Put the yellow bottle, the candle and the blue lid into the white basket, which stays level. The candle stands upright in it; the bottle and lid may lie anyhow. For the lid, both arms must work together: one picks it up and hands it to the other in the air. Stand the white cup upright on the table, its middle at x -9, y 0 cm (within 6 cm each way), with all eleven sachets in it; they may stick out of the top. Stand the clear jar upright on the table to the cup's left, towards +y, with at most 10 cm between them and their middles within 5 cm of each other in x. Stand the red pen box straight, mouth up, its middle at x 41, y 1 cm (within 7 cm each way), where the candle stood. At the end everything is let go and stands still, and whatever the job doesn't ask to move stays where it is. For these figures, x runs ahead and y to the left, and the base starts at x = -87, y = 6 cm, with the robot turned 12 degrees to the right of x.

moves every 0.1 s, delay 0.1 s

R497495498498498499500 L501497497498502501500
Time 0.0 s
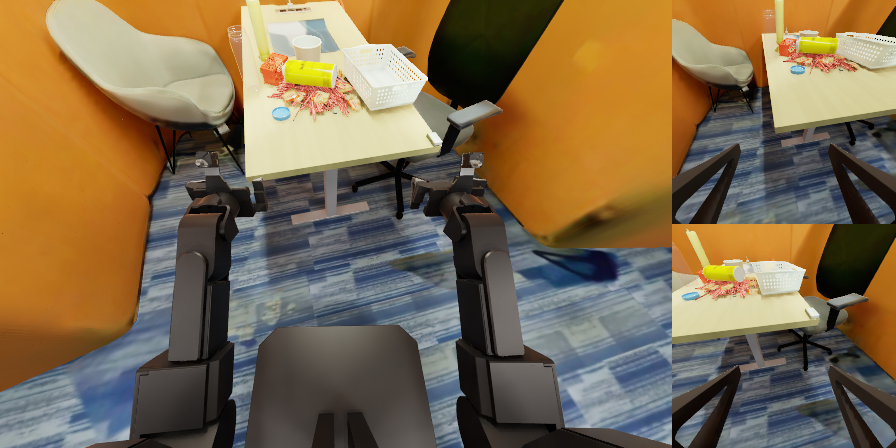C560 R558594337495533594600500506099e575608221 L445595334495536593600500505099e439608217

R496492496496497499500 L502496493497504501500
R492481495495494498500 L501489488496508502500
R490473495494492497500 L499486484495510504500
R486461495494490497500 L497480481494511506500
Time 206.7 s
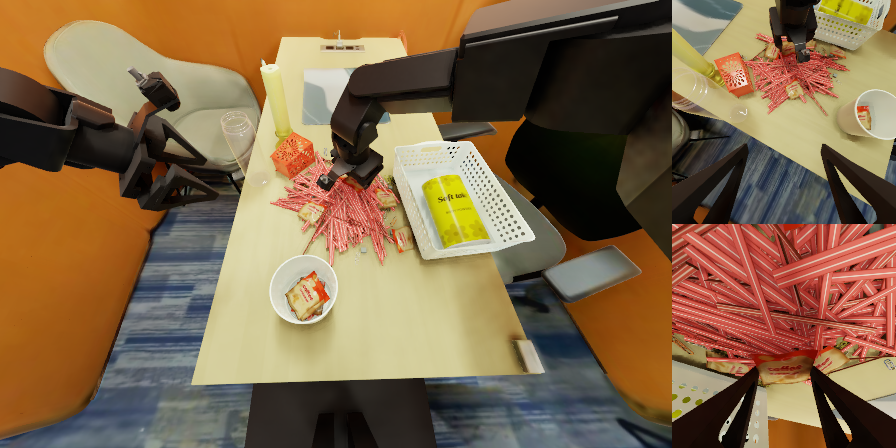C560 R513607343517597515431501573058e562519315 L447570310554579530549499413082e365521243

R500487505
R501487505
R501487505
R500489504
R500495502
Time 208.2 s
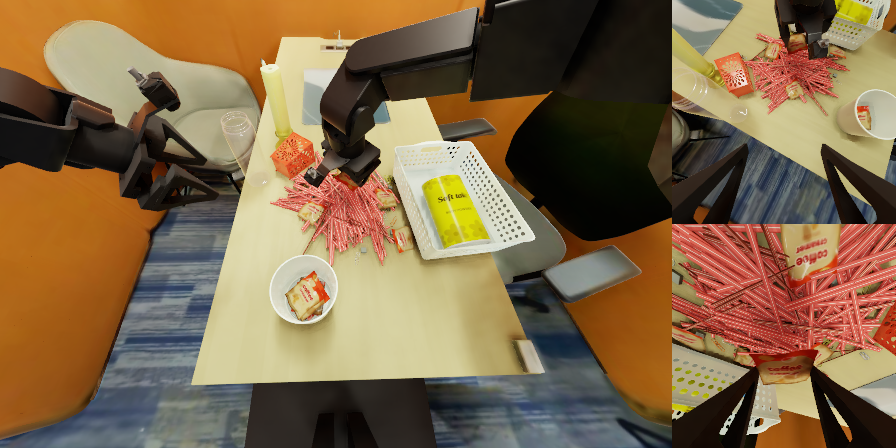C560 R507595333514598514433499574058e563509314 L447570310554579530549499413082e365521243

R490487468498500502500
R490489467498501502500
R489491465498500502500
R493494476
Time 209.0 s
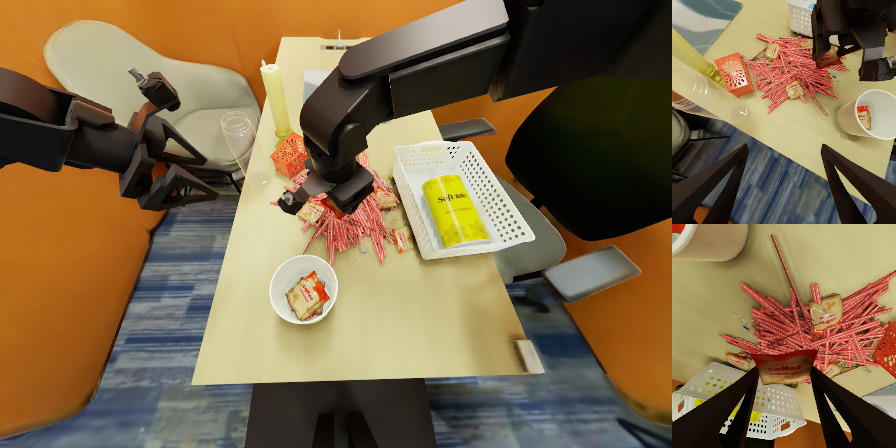C560 R499588310508599507438499579058e562504313 L447570310554579530549499413082e365521243

R489494474499497501500
R488497469498500502500
R486497460497499502500
R487498470497498502500e484494500
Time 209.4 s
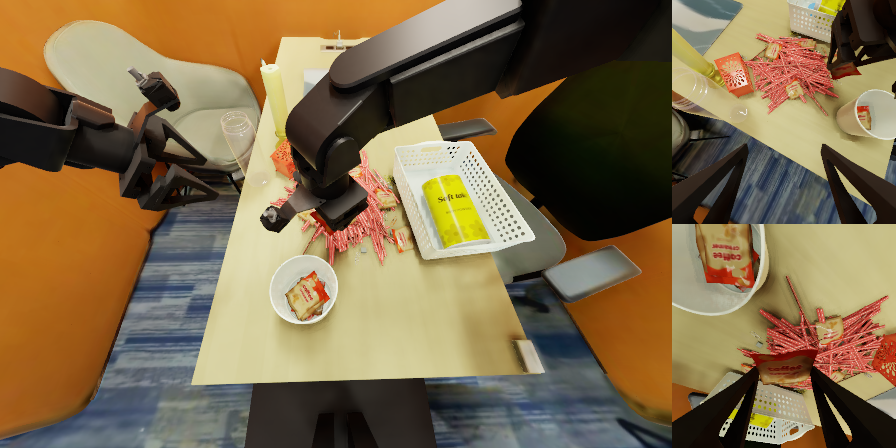C560 R496587301507600507439499579058e559501313 L447570310554579530549499413082e365521243

R486499470497498503500e483495500
R488498471499501502500
R487499463497500502500
R489500469497498501500
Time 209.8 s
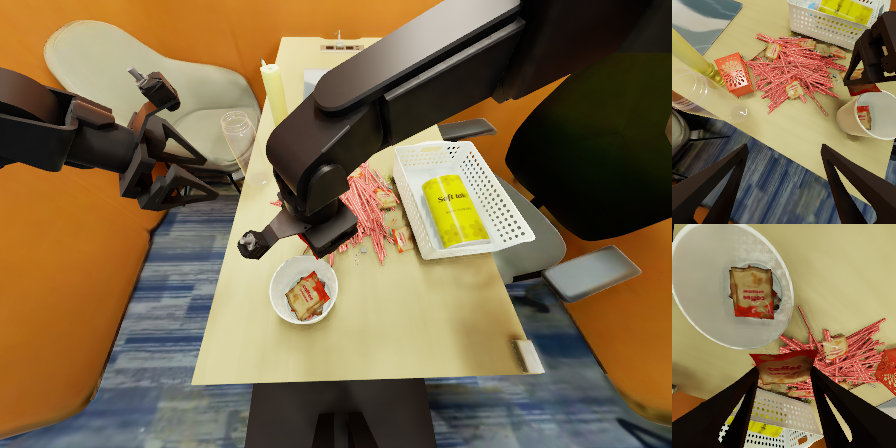C560 R491586288504600504441499580058e553500313 L447570310554579530549499413082e365521243

R489500474498498502500
R490501476498500502500e485502500
R491502475496499502500e485503500
R492502479497499501500
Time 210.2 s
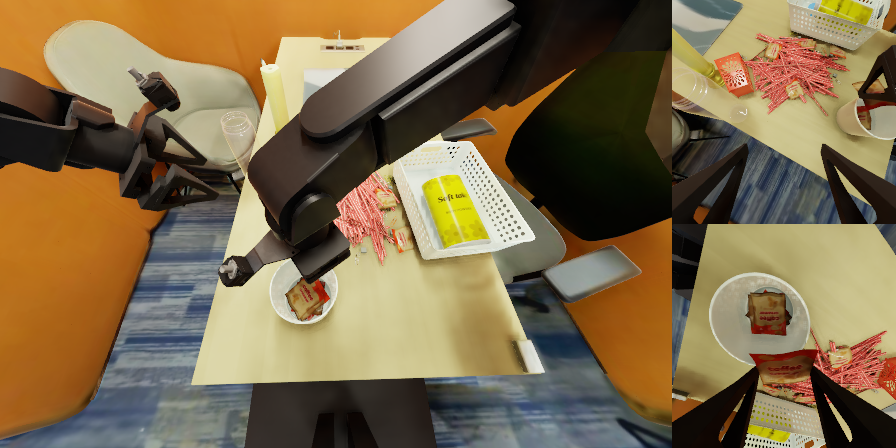C560 R488586280502600502440499580058e548500313 L447570310554579530549499413082e365521243

R494501485
R494501486
R495502486498499501500
R495502487497499501500
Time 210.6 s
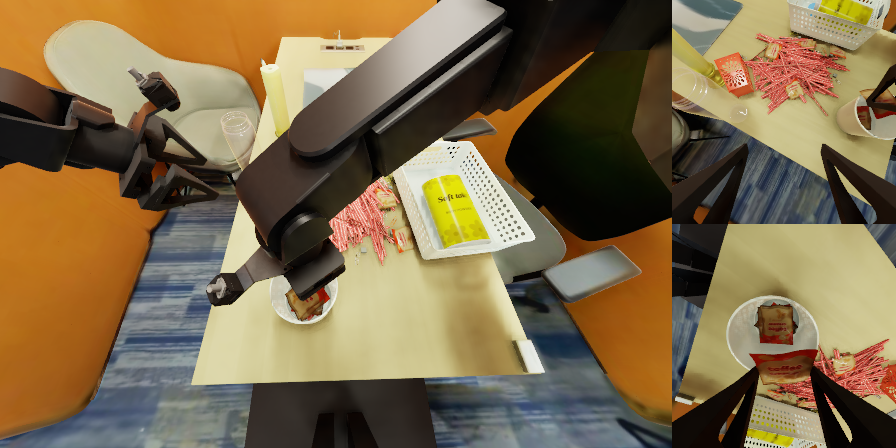C560 R487586277502600503441499581058e545500312 L447570310554579530549499413082e365521243

R495502487497500502500
R494502486497500502500
R495501487497499501500
R495501490
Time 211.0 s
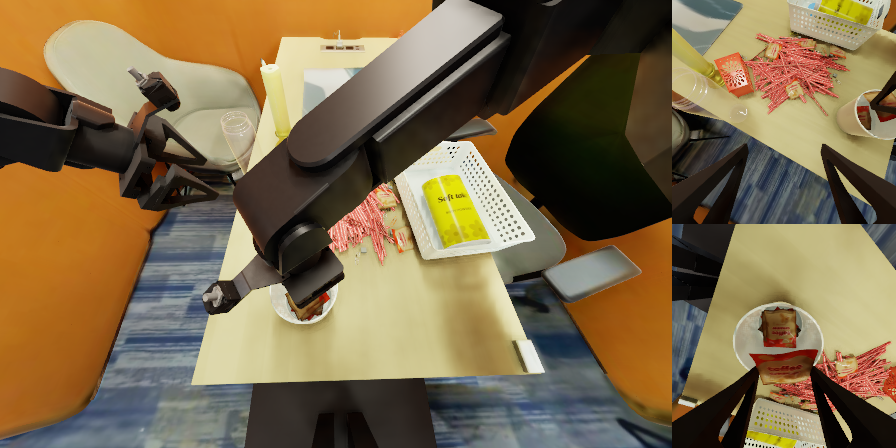C560 R487586275501600502441499581058e544501312 L447570310554579530549499413082e365521243

R495501493
R496501494
R496501494
R496501494
R497501495
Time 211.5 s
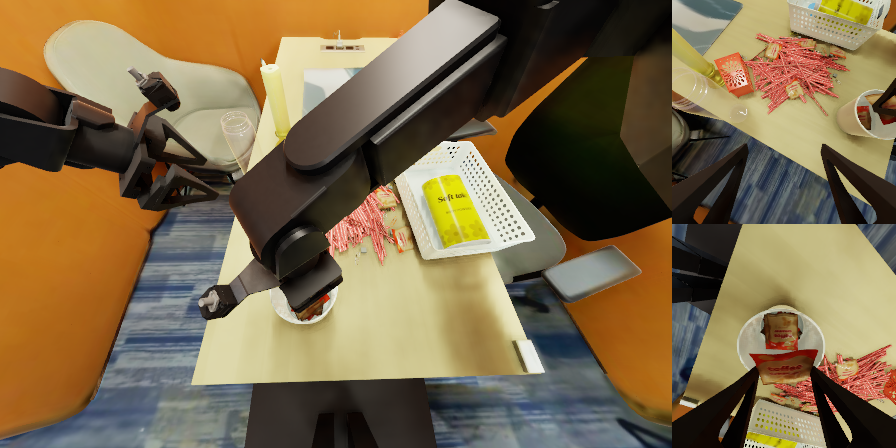C560 R486586273501600500441500581058e543502312 L447570310554579530549499413082e365521243

R498501498
hold
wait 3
R499506500
R498512500
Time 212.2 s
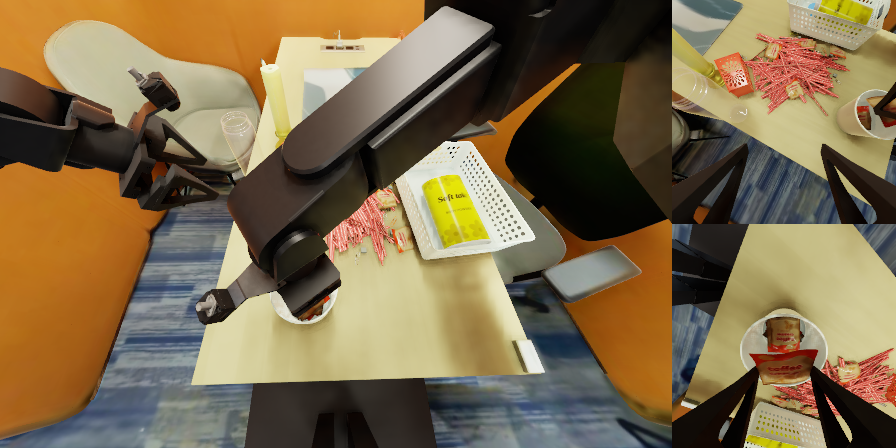C560 R485587273501600499441501580058e543503313 L447570310554579530549499413082e365521243

R498516501
R500517503
R501516504
R501515503
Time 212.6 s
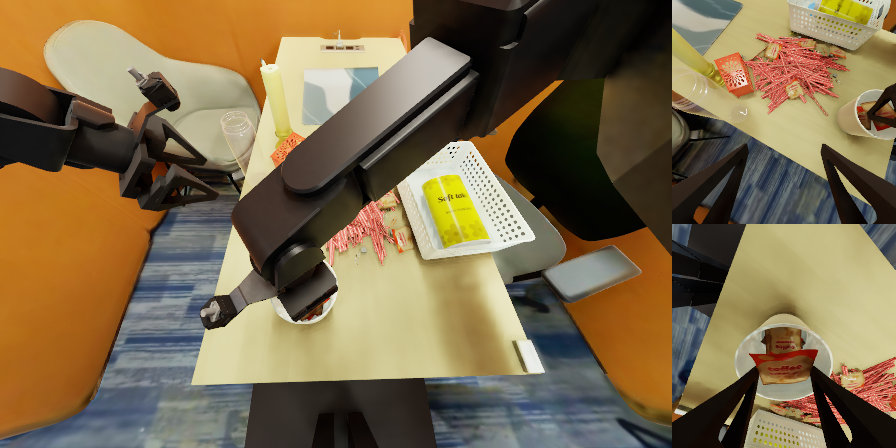C560 R484591272500600499440501580058e541507313 L447570310554579530549499413082e365521243

R501510503e502514502
R501509503e503514502
R501509502
R501506504
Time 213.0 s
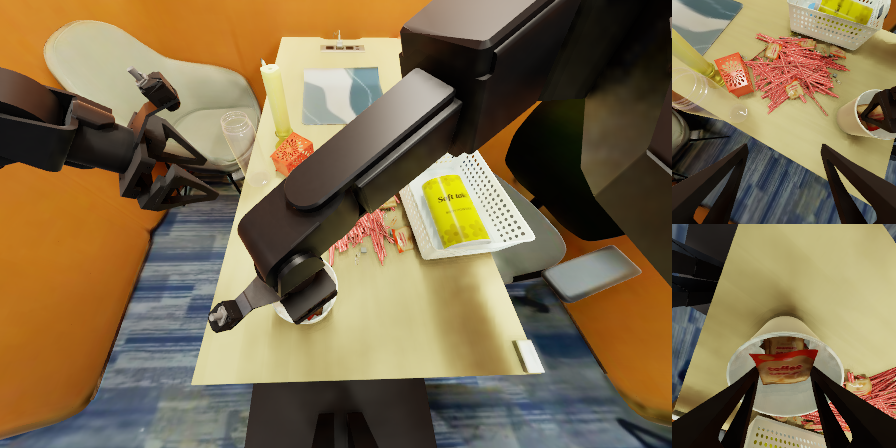C560 R484596271500600499440501580058e540512314 L447570310554579530549499413082e365521243

R501507505
R502509505
R503509504e505511502
R503507504e505511502
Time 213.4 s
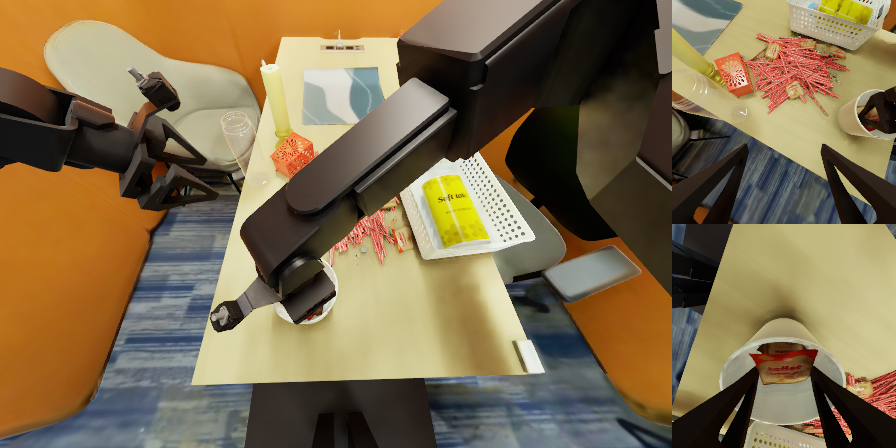C560 R484597272500600499440501580058e540514314 L447570310554579530549499413082e365521243

R501506503
R502503506501501500514
R502502506502501500505
R503502505
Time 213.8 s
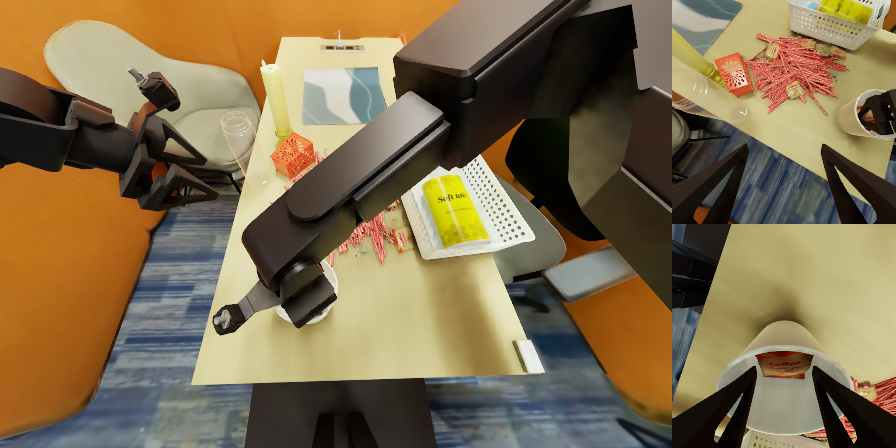C560 R484599271500600499440501580067e540516314 L447570310554579530549499413082e365521243

R503501504
R503501504
R503501504
R503501503
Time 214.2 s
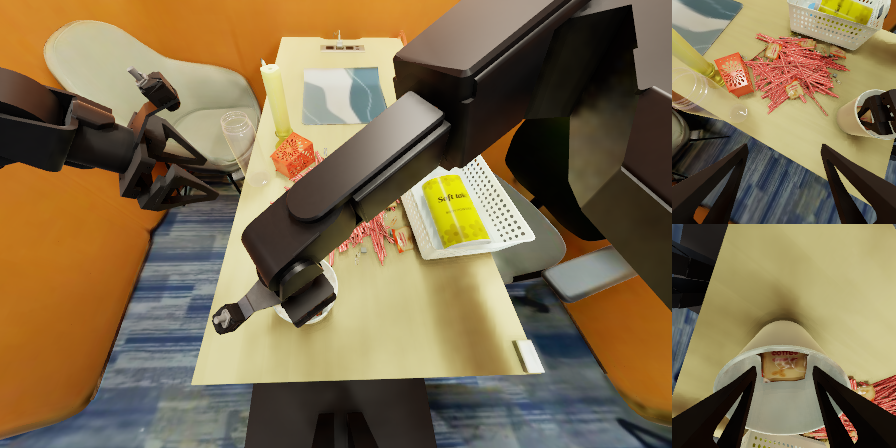C560 R484599272500600500440500580063e541516314 L447570310554579530549499413082e365521243

R502501502
R501501502
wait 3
R500496504
R500493507
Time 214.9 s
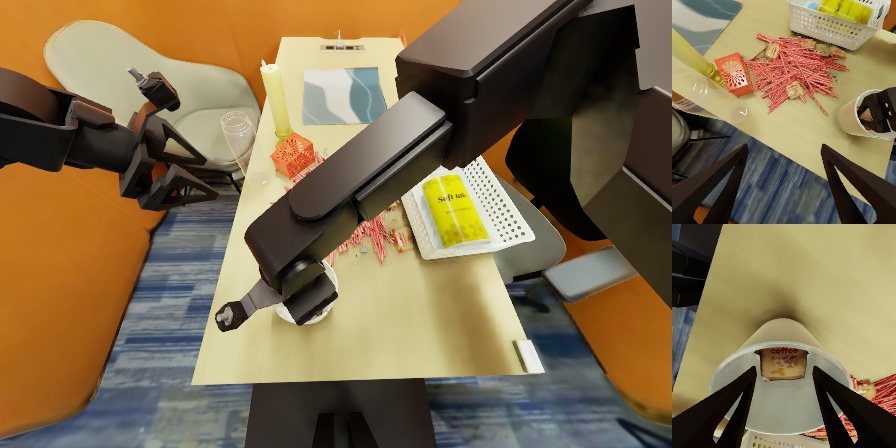C560 R484599272500600500440500580063e541516314 L447570310554579530549499413082e365521243

R499486507
R498481505
R497466505
R498455503
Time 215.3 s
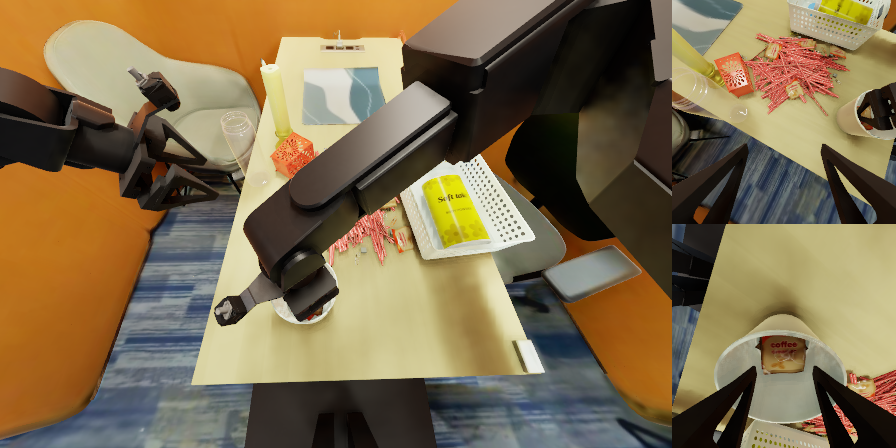C560 R485595273502600498441503581063e543513314 L447570310554579530549499413082e365521243

R499466507502502502509
R500484509502504502509
R504496513501509501506e508485498
R505497516500512501500e510485498
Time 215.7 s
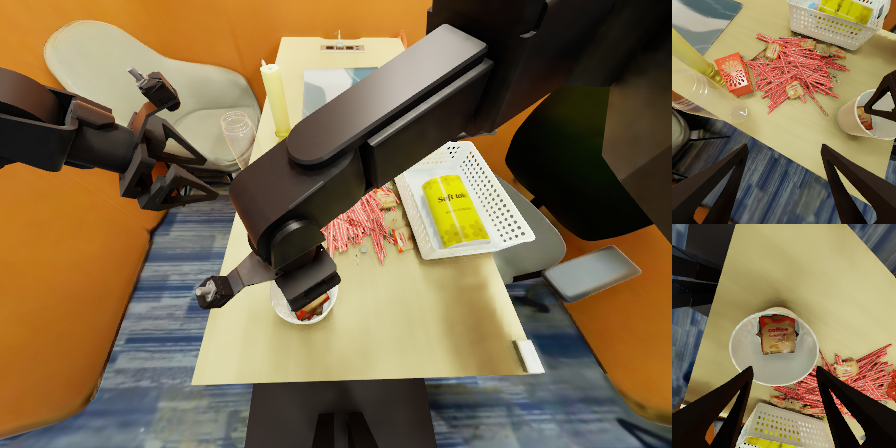C560 R485587276500600499446501584071e547507314 L447570310554579530549499413082e365521243

R509495527503515500500
R509496531502519501500
R510497533502521501500
R509498533502521501500
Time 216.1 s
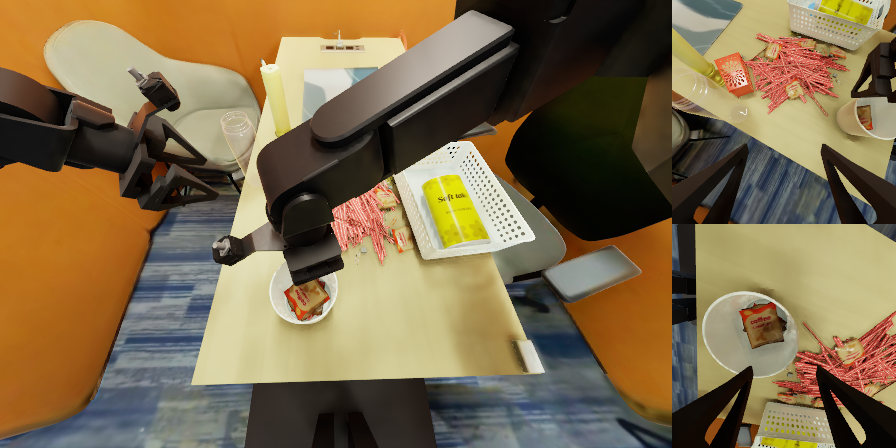C560 R488587285499600500466499594071e553505314 L447570310554579530549499413082e365521243

R509500532501520501500
R509501532501520501500
R509502532501521501500e515498498
R509504531500521502500e513501499
